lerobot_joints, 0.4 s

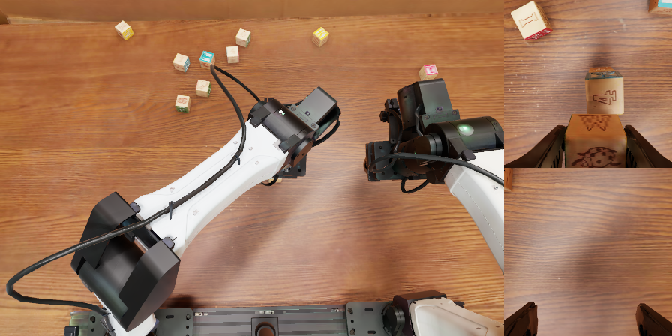R joints 6 80 62 -60 1 6, 283 -226 154, 24 -1 -97, 1 -100 1, 63. L joints -45 111 91 -63 -9 -42, 300 -18 131, 21 0 -98, -7 -100 -2, 30. Camera 66 34 790, 32 -1 -95, -3 -100 0
{"right_j1.pos": 5.7, "right_j2.pos": 79.7, "right_j3.pos": 62.4, "right_j4.pos": -60.4, "right_j5.pos": 1.2, "right_j6.pos": 5.8, "right_grip.pos": 65, "left_j1.pos": -45.2, "left_j2.pos": 110.8, "left_j3.pos": 91.0, "left_j4.pos": -62.6, "left_j5.pos": -9.1, "left_j6.pos": -41.7, "left_grip.pos": 31}

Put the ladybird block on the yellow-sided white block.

{"right_j1.pos": 5.7, "right_j2.pos": 79.7, "right_j3.pos": 62.4, "right_j4.pos": -60.4, "right_j5.pos": 1.2, "right_j6.pos": 5.8, "right_grip.pos": 66, "left_j1.pos": -45.5, "left_j2.pos": 110.8, "left_j3.pos": 92.8, "left_j4.pos": -63.1, "left_j5.pos": -10.7, "left_j6.pos": -45.7, "left_grip.pos": 20}
